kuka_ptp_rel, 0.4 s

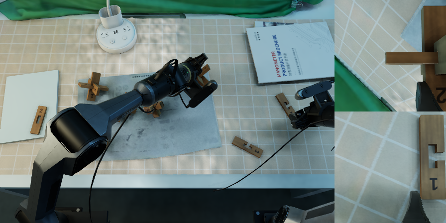R joints -30 97 -45 41 34 -88, 316 -386 45, 40 18 -90, 42 -91 0, 45. L joints -48 124 -96 29 32 79, 434 -63 84, 57 -27 -77, -42 71 -56, 24. Camera -21 -4 855, 38 1 -92, 2 -100 0

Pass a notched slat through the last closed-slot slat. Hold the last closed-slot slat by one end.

R: PTP_REL {A1 -0.05, A2 -0.04, A3 -0.02, A4 0.04, A5 0.06, A6 -0.03}
R: GRIP(44.4)
L: PTP_REL {A1 0.01, A2 0.24, A3 0.44, A4 0.48, A5 -0.51, A6 -0.54}
L: GRIP(0.0)
